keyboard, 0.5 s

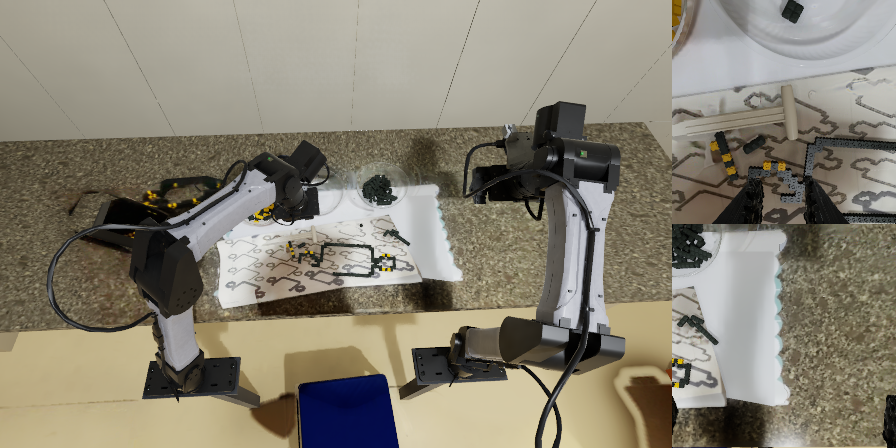R 329 569 423, -1 88 47, 100 -1 3, 94. L -76 734 468, 11 96 27, 99 -13 6, 22. Camera 873, 1 86 51, 100 -1 0

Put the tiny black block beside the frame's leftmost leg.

L> d47 f26 w13 k2 l1 x1
